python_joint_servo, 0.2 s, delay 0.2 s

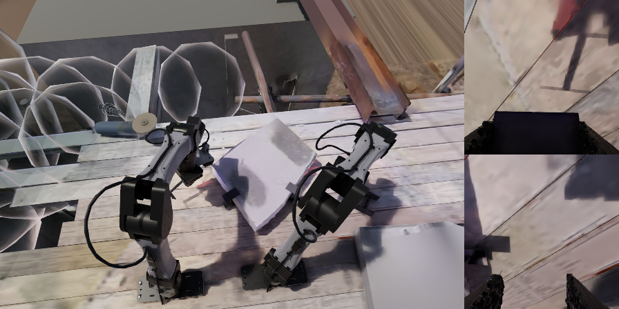R joints -48 110 96 -82 -2 -8, 230 -403 120, -6 12 -99, -65 -76 -5, 44. L joints -17 106 85 -74 -11 38, 320 98 103, -2 20 -98, -83 -55 -10, 55. Camera -111 -38 932, 52 -4 -85, -10 -99 -2
right.servo_j([-0.841, 1.928, 1.675, -1.436, -0.035, -0.138])
right.gripper.move(0.044)
left.servo_j([-0.297, 1.848, 1.492, -1.288, -0.189, 0.664])
left.gripper.move(0.055)

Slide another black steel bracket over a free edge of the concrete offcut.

right.servo_j([-0.992, 2.072, 1.780, -1.325, -0.008, -0.362])
left.servo_j([-0.276, 1.852, 1.675, -1.284, 0.003, 0.606])
left.gripper.move(0.015)
